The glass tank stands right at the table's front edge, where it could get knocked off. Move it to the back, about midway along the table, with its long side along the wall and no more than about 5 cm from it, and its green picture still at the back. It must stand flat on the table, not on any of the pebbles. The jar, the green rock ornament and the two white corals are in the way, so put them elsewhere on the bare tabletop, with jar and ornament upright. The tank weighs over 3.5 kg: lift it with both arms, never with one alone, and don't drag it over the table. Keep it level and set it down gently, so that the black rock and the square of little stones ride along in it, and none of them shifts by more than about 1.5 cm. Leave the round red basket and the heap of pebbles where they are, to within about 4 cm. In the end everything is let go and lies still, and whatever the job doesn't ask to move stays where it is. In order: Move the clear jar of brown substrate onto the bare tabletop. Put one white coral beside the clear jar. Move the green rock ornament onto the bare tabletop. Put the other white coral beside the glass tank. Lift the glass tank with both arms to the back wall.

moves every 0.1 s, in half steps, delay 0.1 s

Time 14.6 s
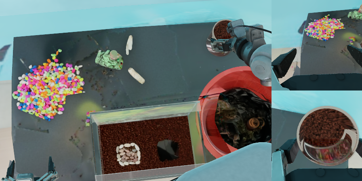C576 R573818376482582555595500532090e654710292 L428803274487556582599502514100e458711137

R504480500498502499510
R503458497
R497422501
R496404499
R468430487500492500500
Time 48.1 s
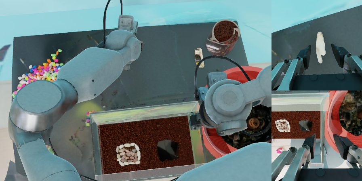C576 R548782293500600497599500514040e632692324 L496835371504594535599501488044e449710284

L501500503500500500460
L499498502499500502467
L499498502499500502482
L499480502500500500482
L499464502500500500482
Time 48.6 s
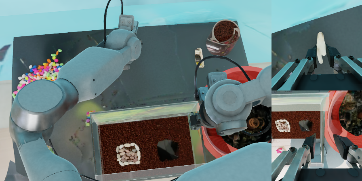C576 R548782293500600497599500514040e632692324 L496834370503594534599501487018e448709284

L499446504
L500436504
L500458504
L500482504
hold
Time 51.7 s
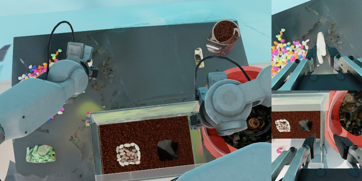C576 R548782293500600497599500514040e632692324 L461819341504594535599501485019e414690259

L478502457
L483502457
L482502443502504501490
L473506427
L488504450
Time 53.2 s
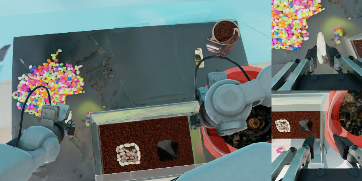C576 R548782293500600497599500514040e632692324 L449824302506594535598501480018e402686230

L498534473
L498528478
L499526487
L500524494
L503522497
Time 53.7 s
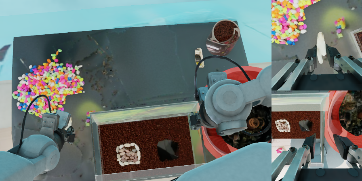C576 R548782293500600497599500514040e632692324 L448831298506594535598501481018e402690229

L503518497
L503518497
L503518497
L503516497
L503510499
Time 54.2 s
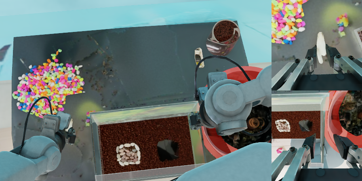C576 R548782293500600497599500514040e632692324 L448834298506594534598501481018e402692230

L503506499
L504504500
L505502498
L504502500
L504502500
L504502500
L504502500
L504502500
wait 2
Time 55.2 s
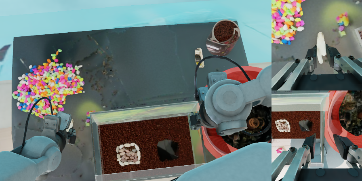C576 R548782293500600497599500514040e632692324 L448835298506594534598501480019e403692231

hold
L501500498500502500522
L501500498500502500522
L498478499497498501519
L497456501496494500506
L499420502494490500500
L502398501494488500500
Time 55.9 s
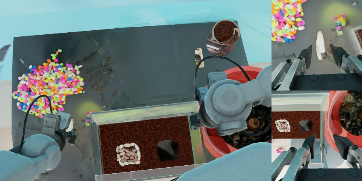C576 R548782293500600497599500514040e632692324 L448828296505595530599500483039e402688227

L509388488494488500500e486458432
L512390470494488500500e490464423
L518396455494486500500
L520398450494488500500
L521398446492490499500
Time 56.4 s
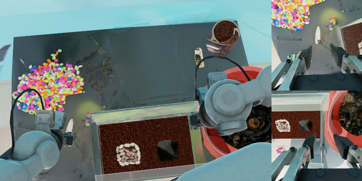C576 R548782293500600497599500514040e632692324 L450803286501597522600500495039e400679211

L518398449494488500500
L533404455493486501500
L549412457491486501500
L562446479494492500500
L558478500497494501500
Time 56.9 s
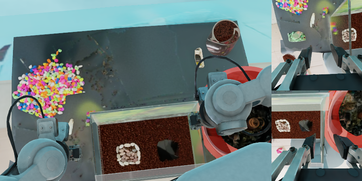C576 R548782293500600497599500514040e632692324 L459783274499599514600500508039e400674203

L551494503496496500500
L541498499496496500500
L528498500
L524500499497500501500
L521500502e503492540
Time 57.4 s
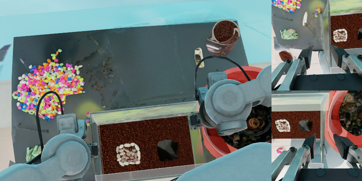C576 R548782293500600497599500514040e632692324 L468782274497599511599501512039e400673217

L518500503498498499500
L513502501
L512502503
L514502501497498501500
L512500503
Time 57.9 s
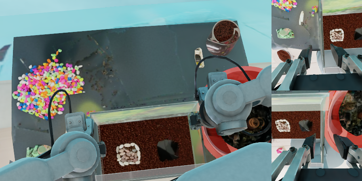C576 R548782293500600497599500514040e632692324 L473783275498600509599501514039e400673224

L506500502
hold
hold
hold
R500510496500500500486 L498508499500500500487
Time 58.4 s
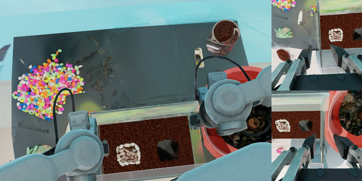C576 R548782293500600497599500514040e632692324 L473783275497600509599501514039e401673227

R501520492500500500486 L500518500500500500487
R503528488498500499490 L500526500500500500490
R503528493 L499526497
R502524494 L500522496
R502518494e490494509 L501516498
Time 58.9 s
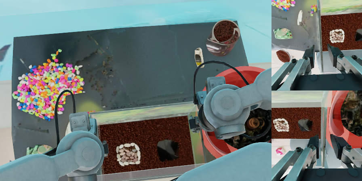C576 R547787292500600496599500514027e631694324 L473788275497600509599502514027e401675228

R501512496e489488511 L501510498
R503510499 L498510499
R503512499 L501512498
R501514498 L501512498
R501514496 L501512498
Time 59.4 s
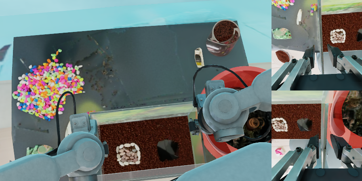C576 R548790290500600496599500514027e630693325 L473790275497600509599502514026e401676229

R501510498 L498510499
R502506501e493492506 L500506500
Re493490506 L501502498
hold
hold
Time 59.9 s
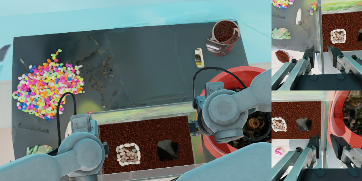C576 R548791290500600496599500514027e629693326 L473791275497600509599502514026e401677230

hold
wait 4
R500500500500502500474 L500500500500500500473
R500500500500502500474 L500500500500500500473
R500500500500500500483 L500500500500500500484
hold
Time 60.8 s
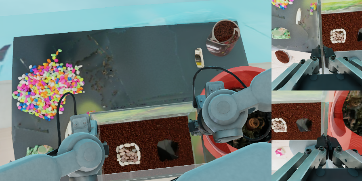C576 R548791290500600496599500513005e629692326 L473791275497600509599501514005e401677230

L499500502500500500495
L500500500500500500495
R501498498e493488506 L500498500
R501496498e493486508 L500496500
R500494500 L500494500
R501492498 L500492500
R500490500 L499488502
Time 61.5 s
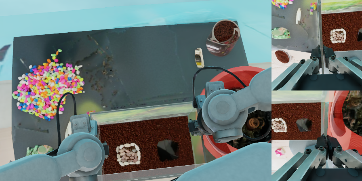C576 R548791290500600496599500513005e628691327 L473791275498600509599501514005e401677229

R500488500 L499486504
R499484502 L497484507
R499484504 L496482509
R498482506 L496480509
R498482506 L496480509
